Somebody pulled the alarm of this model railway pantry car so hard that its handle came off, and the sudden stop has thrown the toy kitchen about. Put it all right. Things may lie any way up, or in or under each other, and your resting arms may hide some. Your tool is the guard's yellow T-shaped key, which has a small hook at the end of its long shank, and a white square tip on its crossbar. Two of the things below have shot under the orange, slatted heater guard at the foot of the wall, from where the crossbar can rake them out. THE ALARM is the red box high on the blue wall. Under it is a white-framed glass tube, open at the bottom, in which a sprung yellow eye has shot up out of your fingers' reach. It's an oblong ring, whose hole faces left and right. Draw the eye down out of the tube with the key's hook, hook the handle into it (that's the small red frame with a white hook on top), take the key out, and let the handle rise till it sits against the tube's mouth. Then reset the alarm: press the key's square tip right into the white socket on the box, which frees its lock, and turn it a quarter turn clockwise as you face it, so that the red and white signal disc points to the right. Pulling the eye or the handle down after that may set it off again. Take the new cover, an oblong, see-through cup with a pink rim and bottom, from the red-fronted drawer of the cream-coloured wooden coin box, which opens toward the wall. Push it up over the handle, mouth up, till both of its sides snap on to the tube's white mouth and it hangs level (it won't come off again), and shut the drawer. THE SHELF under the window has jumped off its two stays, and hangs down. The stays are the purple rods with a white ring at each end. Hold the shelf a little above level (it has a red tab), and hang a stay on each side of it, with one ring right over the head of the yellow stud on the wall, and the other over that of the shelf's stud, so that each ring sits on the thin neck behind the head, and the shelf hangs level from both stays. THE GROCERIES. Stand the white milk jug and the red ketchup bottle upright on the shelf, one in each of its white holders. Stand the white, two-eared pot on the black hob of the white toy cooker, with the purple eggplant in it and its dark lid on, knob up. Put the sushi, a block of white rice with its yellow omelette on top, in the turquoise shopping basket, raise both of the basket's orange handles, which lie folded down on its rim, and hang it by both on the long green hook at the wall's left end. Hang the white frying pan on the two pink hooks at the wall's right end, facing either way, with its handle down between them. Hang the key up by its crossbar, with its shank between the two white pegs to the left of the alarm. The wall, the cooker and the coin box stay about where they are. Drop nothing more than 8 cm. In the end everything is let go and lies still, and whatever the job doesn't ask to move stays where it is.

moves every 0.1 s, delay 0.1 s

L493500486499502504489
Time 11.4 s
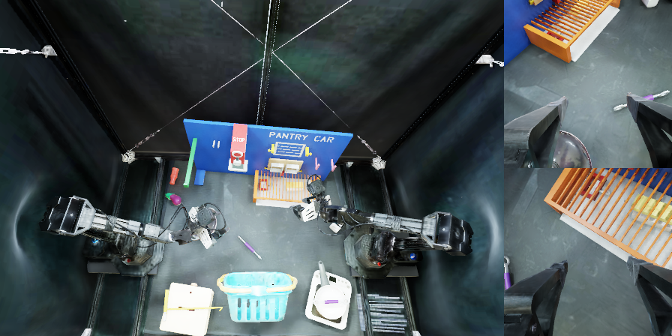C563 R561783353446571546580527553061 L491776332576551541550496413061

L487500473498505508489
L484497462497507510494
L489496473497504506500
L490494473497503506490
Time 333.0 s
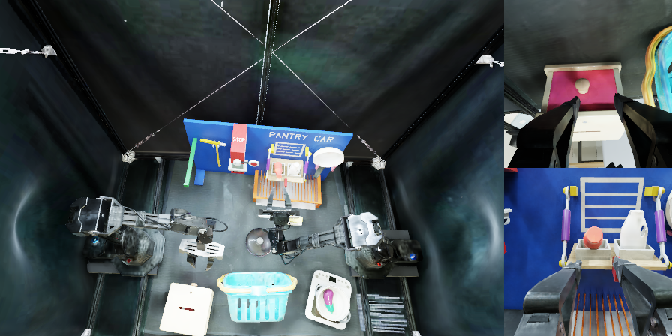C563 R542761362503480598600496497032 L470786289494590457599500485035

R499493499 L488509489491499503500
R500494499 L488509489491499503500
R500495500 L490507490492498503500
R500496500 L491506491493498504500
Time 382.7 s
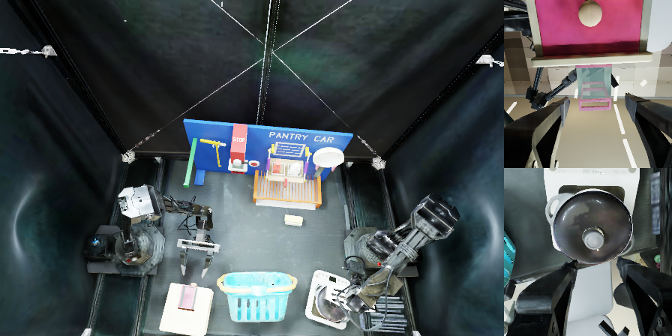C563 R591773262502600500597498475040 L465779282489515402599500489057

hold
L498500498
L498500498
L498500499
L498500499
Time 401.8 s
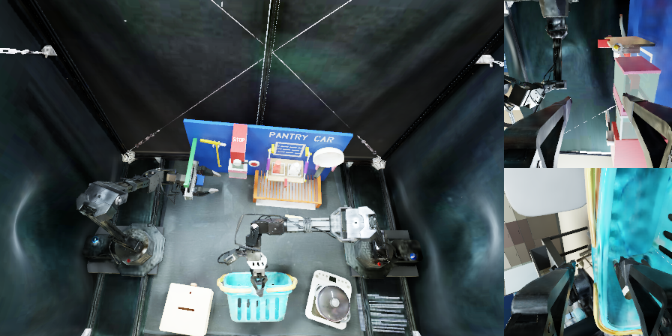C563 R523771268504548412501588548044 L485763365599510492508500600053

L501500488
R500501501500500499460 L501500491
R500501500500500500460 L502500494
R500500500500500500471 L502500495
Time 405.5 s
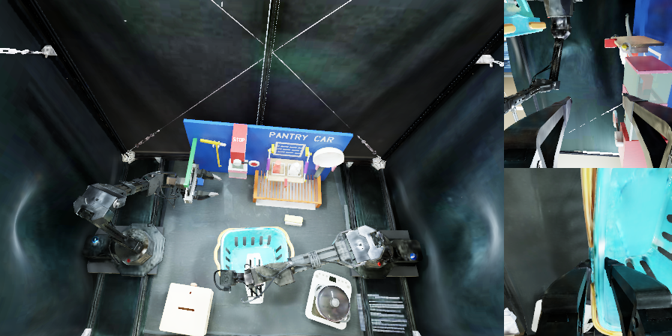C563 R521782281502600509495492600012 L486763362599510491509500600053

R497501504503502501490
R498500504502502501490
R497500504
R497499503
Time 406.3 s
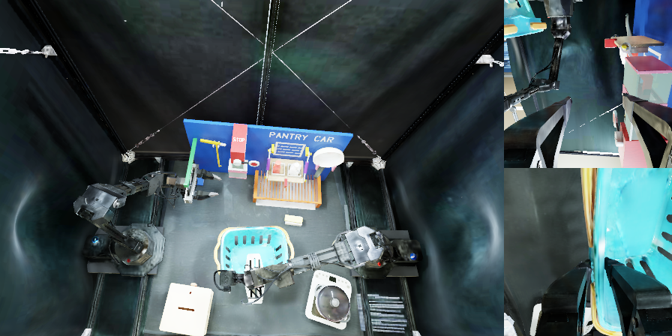C563 R521782282502599511497490599012 L486763362599510491509500600053

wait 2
R499502500
R499506500
R500505500
R501508500
R502510500
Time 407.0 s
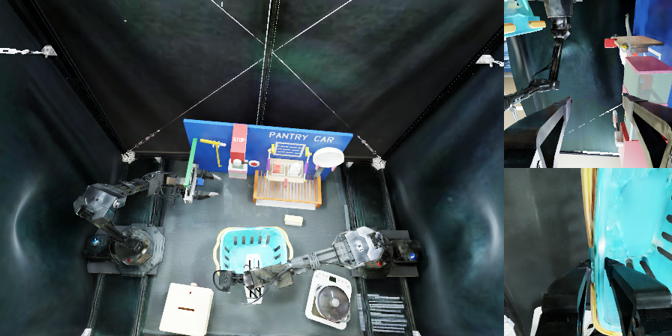C563 R520783282500599510497490599012 L486763362599510491509500600053

R502510501
R503510501
R503510501
R503509501
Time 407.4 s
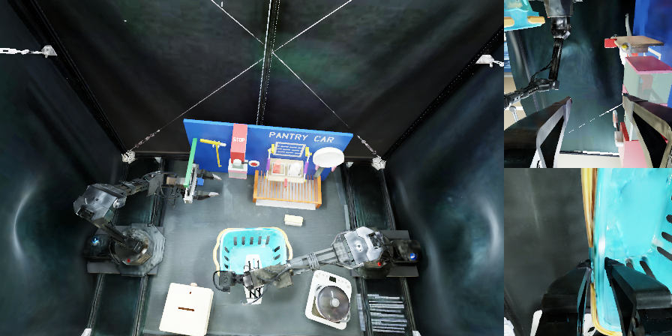C563 R520786282500599510497490599012 L486763362599510491509500600053

R503510501
R503511501
R503510501
R500500500500500500490
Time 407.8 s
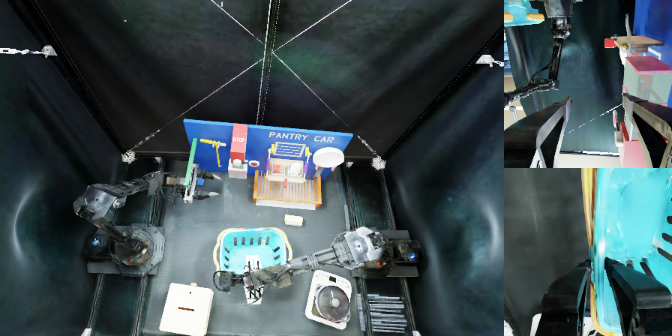C563 R519787282500599510497490599012 L486763362599510491509500600053

R500500500
hold
hold
R500500500500500500534
R500500500500500500534
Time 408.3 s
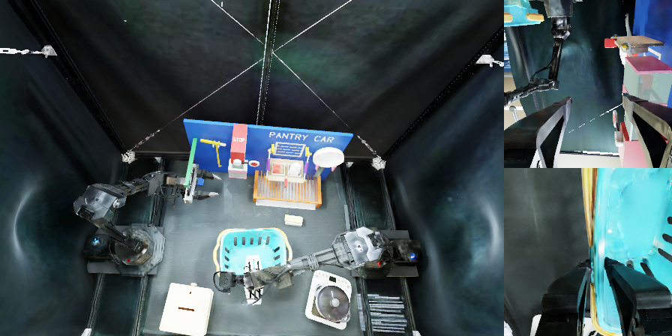C563 R519787281500599511497489599016 L486763362599510491509500600053

R500500500500500500526
R500500500500500500507
hold
hold
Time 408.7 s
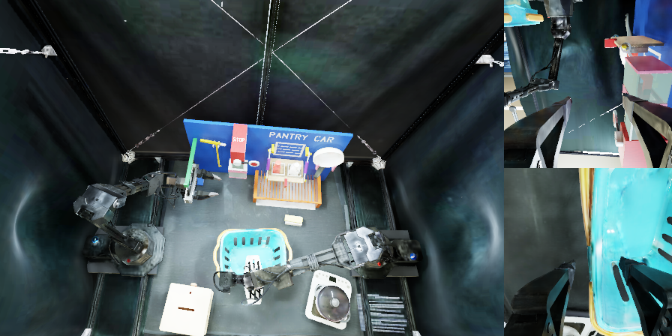C563 R519787282499599511497489599045 L486763362599510491509500600053

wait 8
R501486498
R501472497
R506461503500500501500
R511456507499500503500
R517459517499501505500
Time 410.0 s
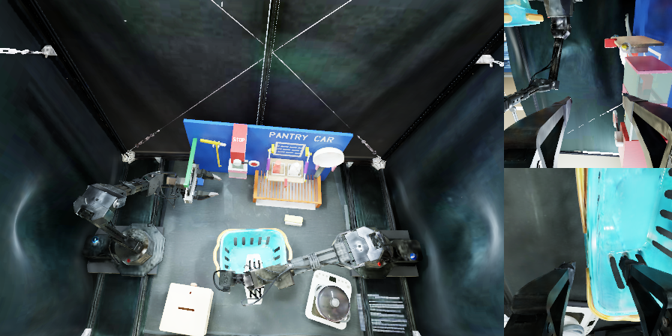C563 R521778282500599511498489599045 L486763362599510491509500600053

R521465526498501506500
R524474533499502506500
R517484525499502504500
R518487523499501504507
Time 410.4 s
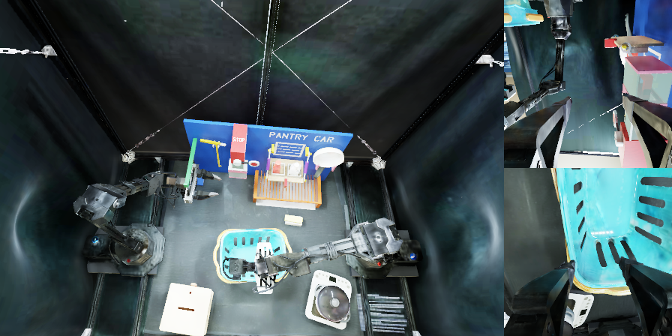C563 R526769289494599510500490600045 L486763362599510491509500600053

R523489526499501504507
R526486532499502506500
R518490524499502504500
R519495524499501504500
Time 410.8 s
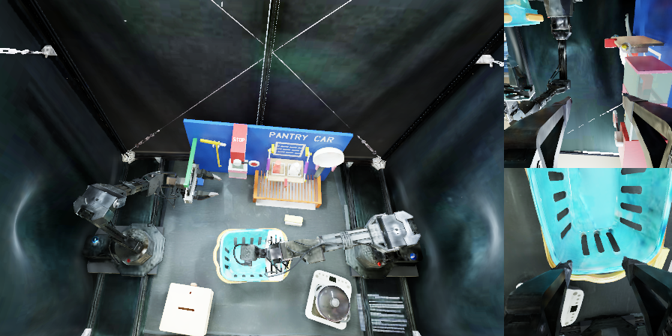C563 R533765298489599509503491600051 L486763362599510491509500600053

R523500527499501504500
R527500533499502505500
R519500524499502504500
R519507523499502504505
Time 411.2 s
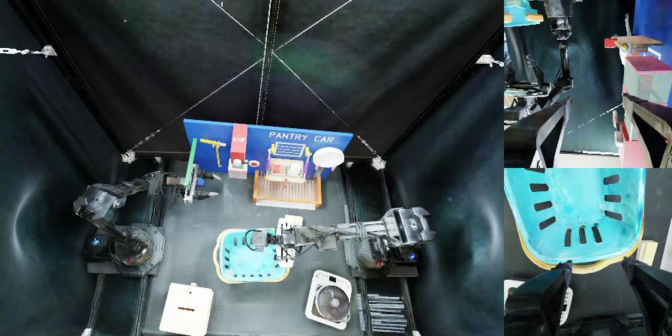C563 R540763309483598508506493600051 L486763362599510491509500600053

R523514524499501504505
R526516530499502505500
R518512523499502503500
R517516520499501502500
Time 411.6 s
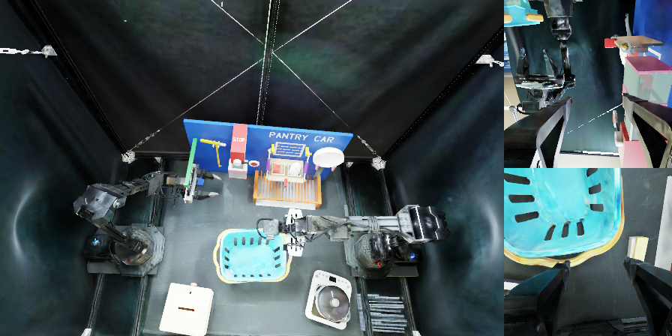C563 R547766317477597507508494599056 L486763362599510491509500600053

R520523521499501502500
R523527526499502504500
R516520520499502503500
R516522517498502502500
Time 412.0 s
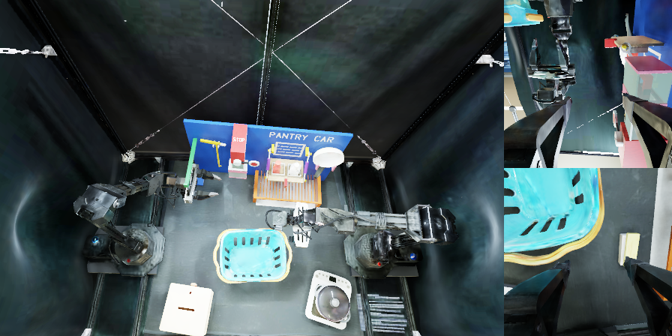C563 R553772325473596507510496599056 L486763362599510491509500600053

R518528518498501502500
R521533523498502503500
R515524517
R515525516499502502500
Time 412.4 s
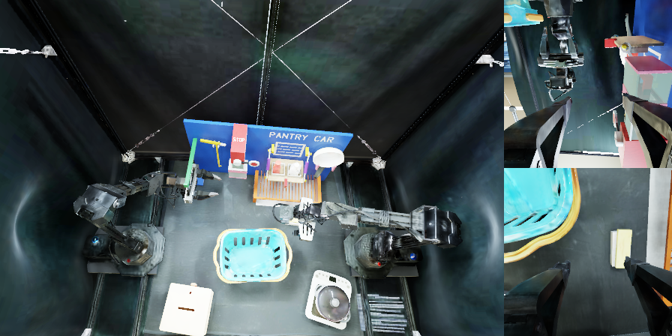C563 R557779331469595506511497599056 L486763362599510491509500600053

R517530516499501502500
R519533520499502502500
R516526515498502501500
R514524511498502501500
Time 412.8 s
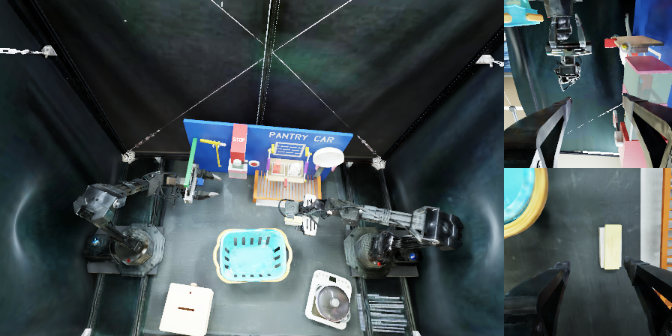C563 R562788338465593506512498599056 L486763362599510491509500600053

R512524508
R512523508498502500500
R511521507
R511520506
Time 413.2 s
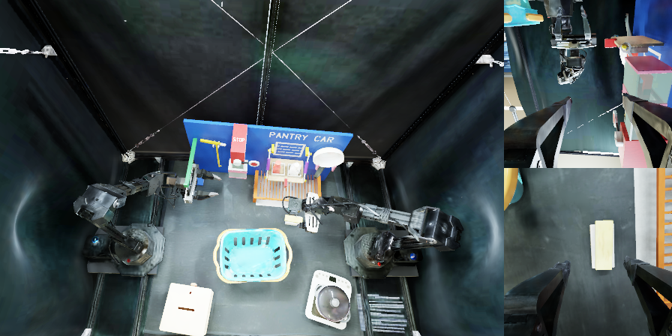C563 R564792341463592506513499599056 L486763362599510491509500600053

R509518504498501499500
R509516503
R509516502
R509516502
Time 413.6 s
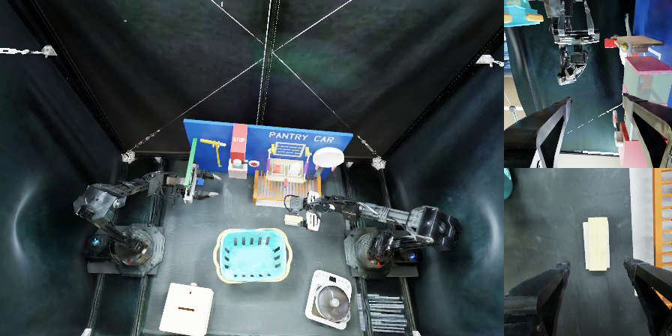C563 R566795343462592506514499599056 L486763362599510491509500600053

R509516502498501499500
R508513501
R507511499
R506510498498501498500
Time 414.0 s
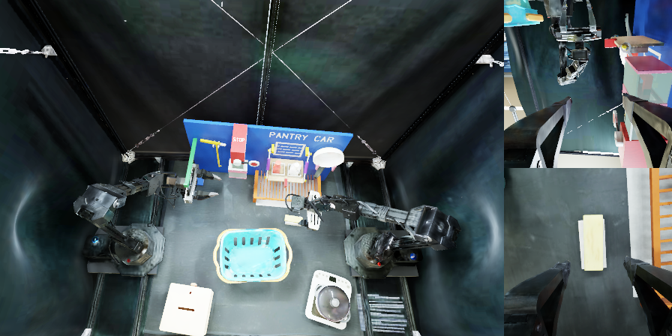C563 R566797344460592506514499599056 L486763362599510491509500600053

R506510497498500497500
R506510497498500497500
R506509497498500497500
R505507498
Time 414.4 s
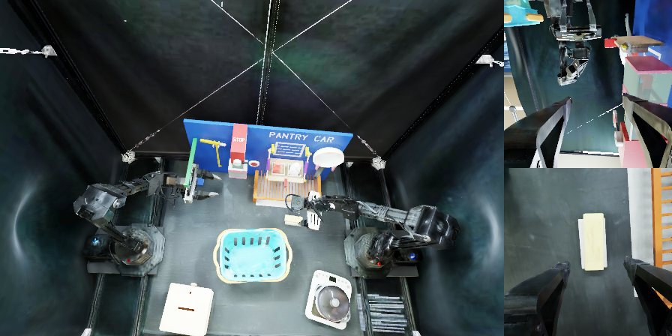C563 R567798344461592506514500599056 L486763362599510491509500600053

R503504499
R502502500
hold
hold
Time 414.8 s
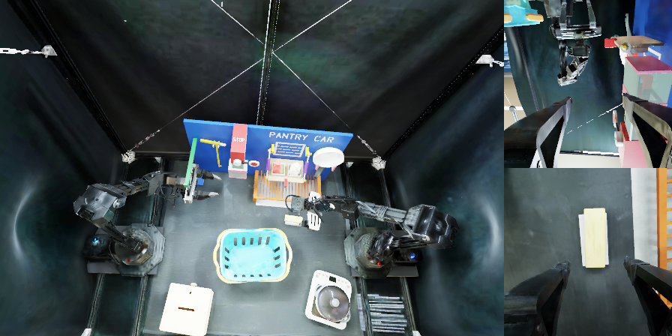C563 R568799343463593505514501599056 L486763362599510491509500600053

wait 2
R495510500501499500500
R492518500
R491522499501498500500
R493516498
R494513498
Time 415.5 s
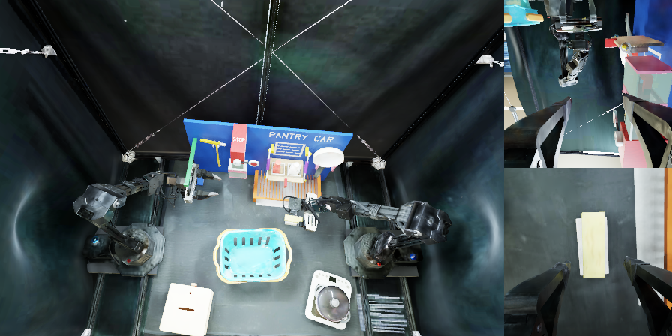C563 R566805344463593505513500599056 L486763362599510491509500600053

R494511498
R495511498
R495509498
R495508498
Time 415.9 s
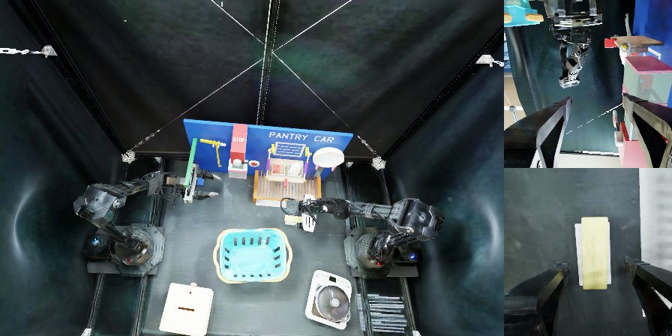C563 R565809345463593505513500599056 L486763362599510491509500600053

R496505498
R496505498
R495505498
R495504498
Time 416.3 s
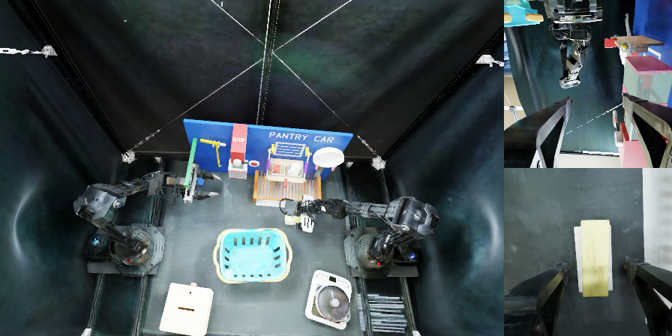C563 R564811344464593505513500599056 L486763362599510491509500600053

R496502498
R496499498
R497499498
R497498498
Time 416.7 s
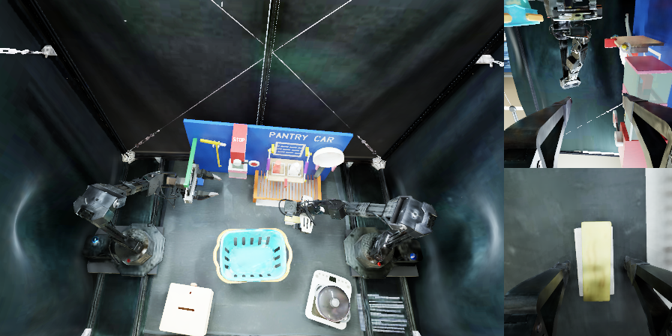C563 R564812344464593505513500599056 L486763362599510491509500600053

R497498499
R497498499
R498498500
R498499500
R498499501501499501460
